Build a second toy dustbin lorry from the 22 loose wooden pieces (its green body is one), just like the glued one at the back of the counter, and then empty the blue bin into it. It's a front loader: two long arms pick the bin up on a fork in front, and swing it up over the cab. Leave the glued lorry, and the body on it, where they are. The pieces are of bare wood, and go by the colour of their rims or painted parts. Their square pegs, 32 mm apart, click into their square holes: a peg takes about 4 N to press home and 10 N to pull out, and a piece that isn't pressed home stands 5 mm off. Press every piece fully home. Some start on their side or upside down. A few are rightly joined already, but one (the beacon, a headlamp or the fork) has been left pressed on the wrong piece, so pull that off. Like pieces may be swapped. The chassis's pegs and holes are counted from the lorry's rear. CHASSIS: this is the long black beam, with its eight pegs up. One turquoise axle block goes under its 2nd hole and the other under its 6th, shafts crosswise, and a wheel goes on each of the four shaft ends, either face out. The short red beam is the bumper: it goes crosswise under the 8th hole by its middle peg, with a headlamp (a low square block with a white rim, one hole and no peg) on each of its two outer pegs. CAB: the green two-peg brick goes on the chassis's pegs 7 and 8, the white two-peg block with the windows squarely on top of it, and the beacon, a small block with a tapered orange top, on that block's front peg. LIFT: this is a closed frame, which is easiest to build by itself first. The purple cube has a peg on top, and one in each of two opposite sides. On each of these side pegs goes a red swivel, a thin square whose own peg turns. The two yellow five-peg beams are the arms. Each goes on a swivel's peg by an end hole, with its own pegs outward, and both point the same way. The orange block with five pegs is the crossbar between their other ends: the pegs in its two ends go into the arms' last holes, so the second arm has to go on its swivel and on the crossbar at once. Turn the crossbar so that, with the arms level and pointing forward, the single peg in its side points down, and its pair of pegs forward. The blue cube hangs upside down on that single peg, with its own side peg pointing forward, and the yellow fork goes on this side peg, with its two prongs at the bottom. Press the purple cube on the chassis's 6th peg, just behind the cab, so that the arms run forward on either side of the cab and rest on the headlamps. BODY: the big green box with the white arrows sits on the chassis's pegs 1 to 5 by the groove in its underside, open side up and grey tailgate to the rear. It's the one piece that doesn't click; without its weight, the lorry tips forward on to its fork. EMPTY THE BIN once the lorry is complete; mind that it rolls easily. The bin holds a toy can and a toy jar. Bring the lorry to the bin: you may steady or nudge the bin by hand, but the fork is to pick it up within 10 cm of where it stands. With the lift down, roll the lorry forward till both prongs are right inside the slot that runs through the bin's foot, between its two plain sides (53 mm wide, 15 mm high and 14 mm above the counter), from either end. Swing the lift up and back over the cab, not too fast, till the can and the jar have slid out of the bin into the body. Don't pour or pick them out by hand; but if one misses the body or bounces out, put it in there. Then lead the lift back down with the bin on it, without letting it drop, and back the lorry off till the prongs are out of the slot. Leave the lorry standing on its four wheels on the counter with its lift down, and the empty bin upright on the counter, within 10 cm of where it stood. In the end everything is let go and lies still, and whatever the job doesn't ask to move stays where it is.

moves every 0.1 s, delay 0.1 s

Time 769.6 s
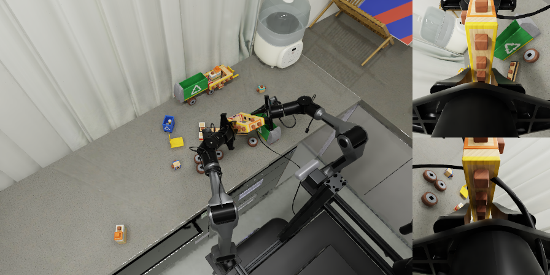C558 R554762443403523493478421558031 L536759430549541577523579443030

R496494485497495502490 L514504498498504497490
R495492482497494503490 L517504497497505496490
R497496489498496501490 L510504498498503498490
R498499495499499500490 L503503500499501499490
R498500496 L502503501
R499501500499501499490 L499503501499500500490
R499503502500502498490 L496503502499499500490
R500504505500503498490 L494503502499498501490
R501505507500504497490 L492502503499497501490
R501506510501505497490 L489501503500497501490
R502507512501505497490 L486501504500496502490
R502506513502505497490 L486500504501496502490
R502506512502505497490 L486500504503495502490
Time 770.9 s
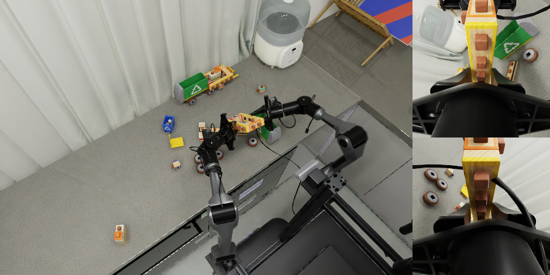C558 R554763443403524494477422558031 L536759429548542577524579443030

R502506511501505497490 L487500504505495501490
R502506511501505498490 L487500504503496502490
R502505511501505498490 L487498504501497503490
R502505511500505498490 L487498504500497503490
R502504510500505498490 L487498504500497503490
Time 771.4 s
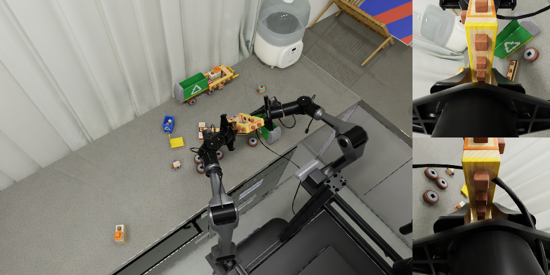C558 R554763443403524494477421557031 L536760429547541578524579444030

R502504508500504498490 L487498504501498502490
R502504508501503499490 L487498504501498502490
R502503507501503499490 L487498503501498502490
R502502506 L489497502
R502502505 L490498501
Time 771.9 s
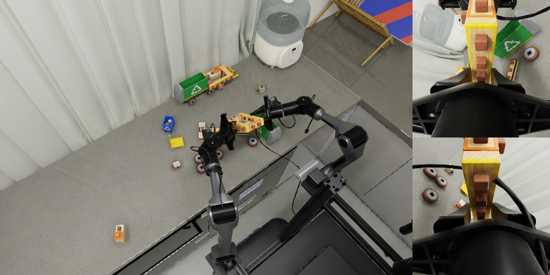C558 R554763444403525495477421557031 L535760430547542578523579443030

R502502504 L491497501
R502502504 L491498500
R502502504 L492498500
R502501504 L493498500
R502501504 L493498500
R502501504 L493498500
R502501504 L493498500
R502501504 L493498500
R502501504 L493498501
R502501504 L493498500
R502501504 L493498500
R502501504 L493498500
R502501504 L493498500501498501522
R502501504 L493498500501498501522
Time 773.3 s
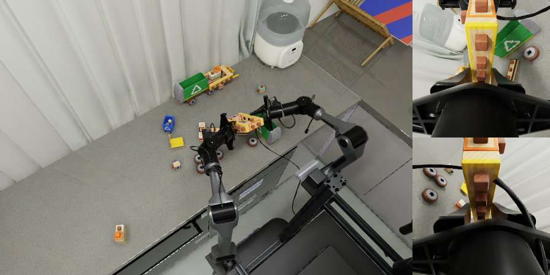C558 R555764446403526500479422558031 L533760430546542578522580444042

R502501503 L493498501501498501517
R497498488500494501490 L503500501
R495497480500491502490 L510501501
R495497482500492501490 L509502501
R497497488500495501490 L507502501
